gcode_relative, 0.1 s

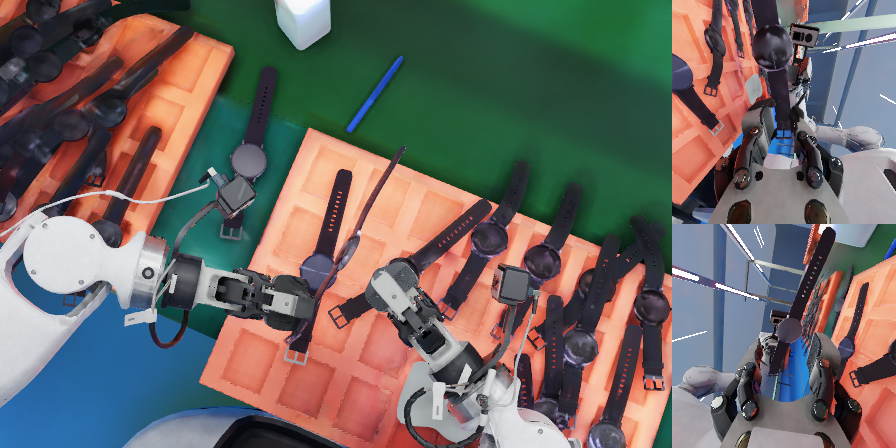R 380 -1 165, 44 89 12, 22 2 -98, 65. L 316 64 174, 23 -95 -20, -2 -21 98, 18. Camera 237 -11 1181, 17 8 -98, 40 -91 0

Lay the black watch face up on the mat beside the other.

T1 G91 G1 X0.9 Y2.8 Z-0.7 A0.0 B0.0 C0.0 S66.3
T2 G91 G1 X1.8 Y2.9 Z1.5 A-2.4 B0.9 C0.5 S4.7
